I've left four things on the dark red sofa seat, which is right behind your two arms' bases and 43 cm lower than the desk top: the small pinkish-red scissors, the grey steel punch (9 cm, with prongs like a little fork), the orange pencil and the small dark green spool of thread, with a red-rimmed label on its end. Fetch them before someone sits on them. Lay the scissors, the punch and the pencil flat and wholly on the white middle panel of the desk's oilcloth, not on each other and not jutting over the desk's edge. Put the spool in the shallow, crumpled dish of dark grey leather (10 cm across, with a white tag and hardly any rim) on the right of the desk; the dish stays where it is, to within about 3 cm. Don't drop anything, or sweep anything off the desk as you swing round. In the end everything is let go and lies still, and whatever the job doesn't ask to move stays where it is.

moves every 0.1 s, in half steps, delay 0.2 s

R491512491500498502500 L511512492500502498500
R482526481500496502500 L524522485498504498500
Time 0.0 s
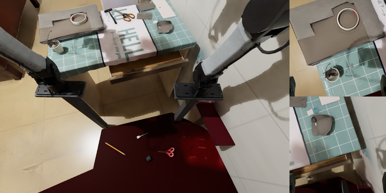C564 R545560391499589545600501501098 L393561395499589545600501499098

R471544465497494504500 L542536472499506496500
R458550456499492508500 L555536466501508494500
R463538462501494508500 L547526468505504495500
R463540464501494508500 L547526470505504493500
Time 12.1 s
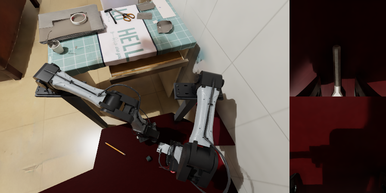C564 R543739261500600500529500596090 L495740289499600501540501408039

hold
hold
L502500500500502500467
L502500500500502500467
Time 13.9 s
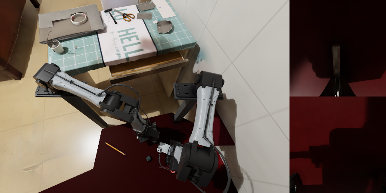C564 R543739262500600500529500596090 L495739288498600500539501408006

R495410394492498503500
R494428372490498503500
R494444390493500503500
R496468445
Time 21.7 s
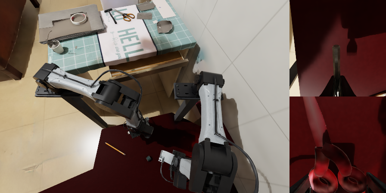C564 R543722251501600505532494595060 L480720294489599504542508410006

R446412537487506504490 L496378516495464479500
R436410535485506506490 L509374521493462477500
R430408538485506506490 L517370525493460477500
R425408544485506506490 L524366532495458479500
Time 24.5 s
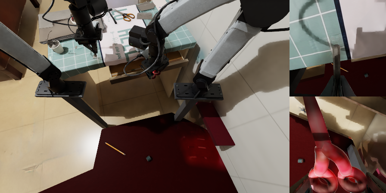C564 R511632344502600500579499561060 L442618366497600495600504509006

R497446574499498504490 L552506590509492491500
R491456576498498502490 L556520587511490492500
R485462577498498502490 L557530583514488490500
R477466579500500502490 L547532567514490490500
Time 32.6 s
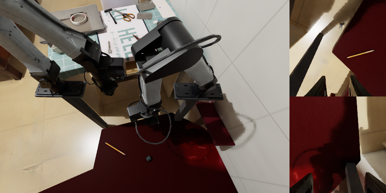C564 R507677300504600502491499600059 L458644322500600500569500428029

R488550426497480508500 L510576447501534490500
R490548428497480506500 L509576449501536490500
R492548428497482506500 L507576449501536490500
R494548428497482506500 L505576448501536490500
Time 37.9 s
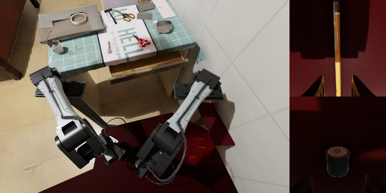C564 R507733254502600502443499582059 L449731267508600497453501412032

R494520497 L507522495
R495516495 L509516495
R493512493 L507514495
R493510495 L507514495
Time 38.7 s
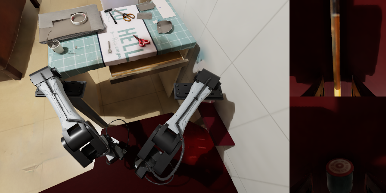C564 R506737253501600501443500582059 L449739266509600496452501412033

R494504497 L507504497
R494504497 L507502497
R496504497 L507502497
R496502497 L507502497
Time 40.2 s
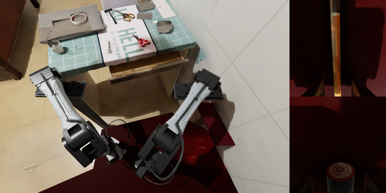C564 R506738252500600500443500582059 L449739267508600496452501412033

R500500500500500500478 L502502500500500500488
R500500500500500500492 L502502502
R500500500500500500492
R500500500500500500492
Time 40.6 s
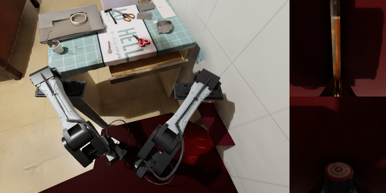C564 R506738252500600500443500582025 L450739266509600496452500412007

L500502500500500500505
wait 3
R500482500 L500484500
R500464500 L500466500
R501430508 L495434503500494502500
R493398505498504502490 L501402496498488500500
R480372511493510505490 L509384481491478495500
R472364524489514508490 L510382473487468492500
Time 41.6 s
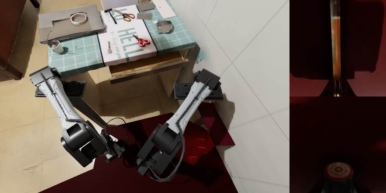C564 R510734258504600504443499582025 L446736271505600500452503412007

R477370551491520509490 L502388484485462492500
R484380568493520507490 L492392497487460494500
R485388575493522507490 L489396508491460495500
R483390576493522507490 L495396509489458494500
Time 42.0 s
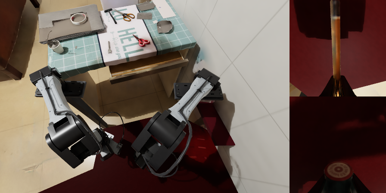C564 R510714267503600503449499586025 L444719273506600499463502407007

R475390577493522509490 L505394507489458492500
R473390579493522509490 L513394510489456492500
R474392583495522509490 L520396517489456492500
R477392588495522507490 L527398526491456495500
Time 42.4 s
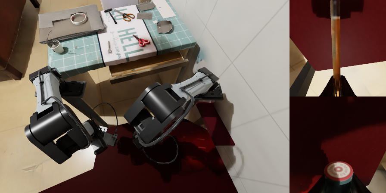C564 R510698283504600502462499593025 L439704279506600500479501402007

R481394592497522506490 L531402537495456495500
R488396597500524502490 L530404543496456497500
R497398603500524498490 L532408547498458498500
R509400606501522494490 L529410553502460500500
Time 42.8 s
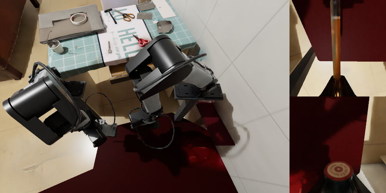C564 R505681298499600499478501598025 L443689284509600498500498400007

R519400608501522492490 L528414559504460501500
R527402607501522490490 L528414561504460503500
R538404604502522488490 L530408575503456505500
R546406602500522486490 L530402585505452507500
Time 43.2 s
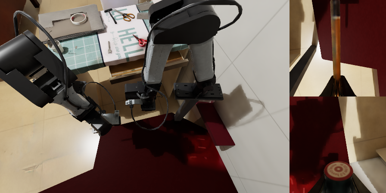C564 R501664316494600499497500600025 L449675291511599498520496402007

R550404600498522486490 L529394595507450507500
R547402598498522488490 L525390596507450509500
R549402596497522490490 L522388598505450509500
R553404592495520489490 L516388601505450511500
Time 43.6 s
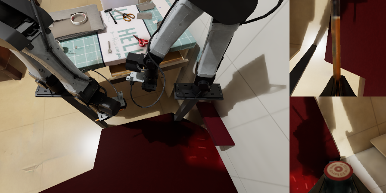C564 R504650336495600501515500599025 L458660304512599501546495411007

R557408593495520489490 L503392606504450513500
R557410593495520489490 L497392605504450513500
R551424578495516491490 L489406591503458510500
R548436563495512493490 L485420577503464510500
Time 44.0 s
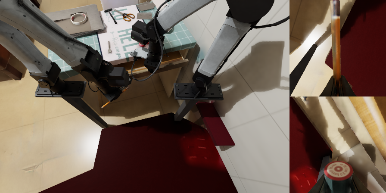C564 R509635355497600502532499595025 L466643320511599505570496428007

R543446553495510493490 L482432568501470508500
R539452552495510493490 L486438567501472506500
R534456557495510495490 L492436570502472502500
R534462561495512495490 L498436572502472500500
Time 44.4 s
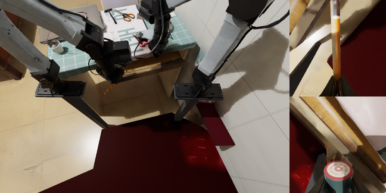C564 R515626369498600502542499591025 L466632334505600508583500445007

R533466563495510495490 L499440575502472500500
R529468563495510495490 L497444576502472500500
R527470564494510497490 L497454576502472502500
R527472564494510497490 L495462576501474504500
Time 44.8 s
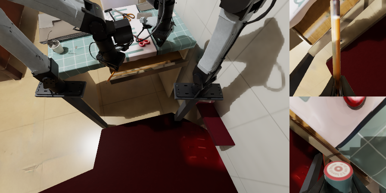C564 R519620381498600502550499587025 L467624346504600509591500460007

R527476566494510497490 L497470576499474504500
R523480566494510497490 L499472579500474502500
R521484566494510497490 L503476581502474500500
R521484566494510497490 L505478581502474500500
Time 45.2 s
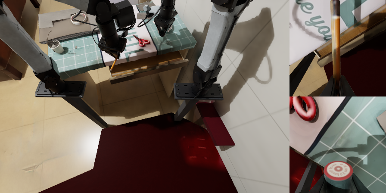C564 R522617395499600502556499583025 L468620360501600509597501475007

R521488566496510497490 L506482582502474500500
R521492568496510497490 L506486582502472500500
R521500566494510497490 L506490582502470500500
R519506567494510497490 L506494582502470500500
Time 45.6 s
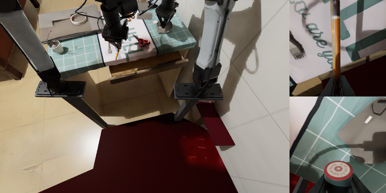C564 R525616409499600502561499579025 L469619374499600509599502488007

R518524555494508497490 L508500582502468498500
R516538541494508497490 L508504582502468498500
R512542516494504497490 L508510572502470498500
R505534507 L505512561502472498500
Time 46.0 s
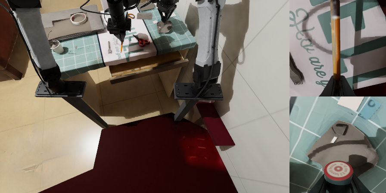C564 R527619422499600502566499575025 L472621387498600509600502502007

R501522504 L503512547502476498500
R502522502 L503512535502480498500
R503528496 L505512525505484497500
R503528496 L505510519505486497500
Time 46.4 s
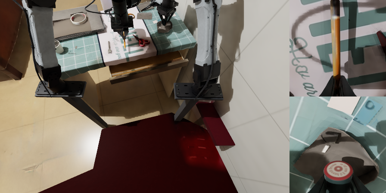C564 R528624424500600500567500575025 L472626396496600508599503513007

R503524494 L504506517505488495500
R503520496 L502508514505490497500
R503516494 L501510510505492497500
R503514494 L497510508504492499500
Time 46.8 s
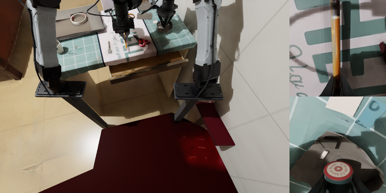C564 R528627424499600500567500575025 L473629398496600508599502517007

R505512493 L495512503502494498500
R505510493 L493514503502494500500
R503510492 L493510503502494500500
R505510493 L493506503502494500500
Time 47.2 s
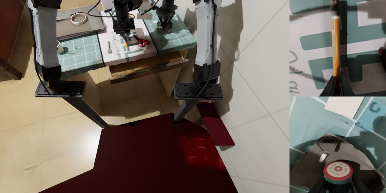C564 R528628424499600501567500575025 L474630399497600509598501518007

R505508491 L493500503502494500500
R505508493 L494500501502494500500
R503504494 L494498501500494500500
L494500501500494500500
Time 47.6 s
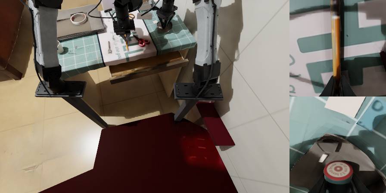C564 R528629424499600500567500575025 L474631399497600509598501518007

L494498501
L494498501
L494498499
L494498499
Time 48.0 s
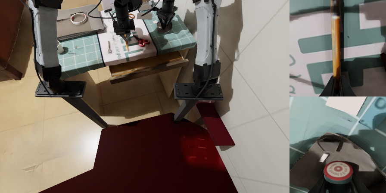C564 R528629423500600500567500575025 L474632399497600509598501519007

L494498499
L494500499
L496498499
hold
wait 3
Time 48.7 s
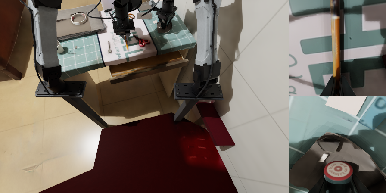C564 R528630423500600500567500575025 L473632400497600509598501520007

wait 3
R500500498498500500518 L498500498500500500518
R500500498498500500518 L498500498500500500518
R500500498498500500513 L502500498500500500511
L510500501
L510500501
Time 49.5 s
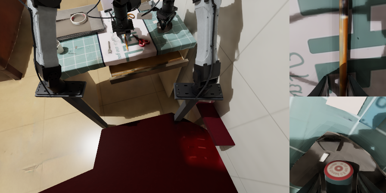C564 R528630423500600499567501575041 L472631399496600509598502521023

L510500501
R499480504 L510482501
R499462504 L508464503
R499430508 L507432505
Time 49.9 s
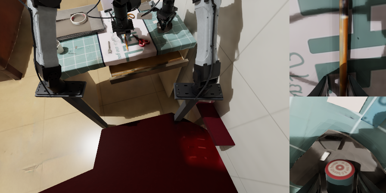C564 R528630423500600498567501575041 L472631399496600509598502521024

R499406508 L507404505
R499388504 L507382505
R503380496 L500370498
R503408490 L497398493
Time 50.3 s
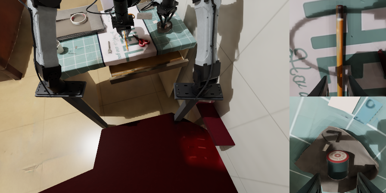C564 R528622424500600499567501575041 L472625400495600508598503521024

R506444487 L493434489
R506474485 L490466486
R503480490 L495478491
R502480500 L500478498
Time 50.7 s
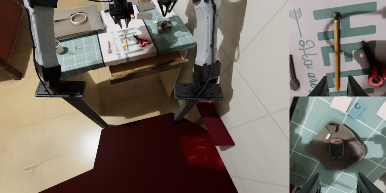C564 R528611424500600498567501575041 L473613401496600509598502521024

R499480504506500503500 L502478500
R499480506506500503500 L506478503505500495500
R499480506506500503500 L506480503505500495500
R499482506506500501500 L504484503
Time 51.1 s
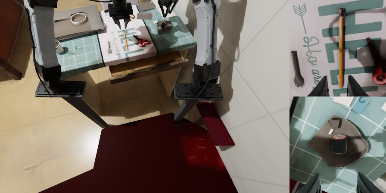C564 R528611423501600496567502575041 L472613400495600508598504521024

R500486502 L504492503
R500488500 L504498501
R500492500
hold
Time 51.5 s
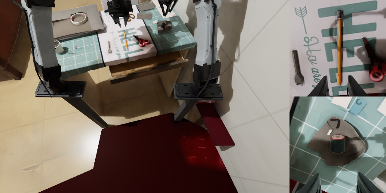C564 R528609423500600498567501574041 L472610400496599510598501521024

hold
hold
hold
hold
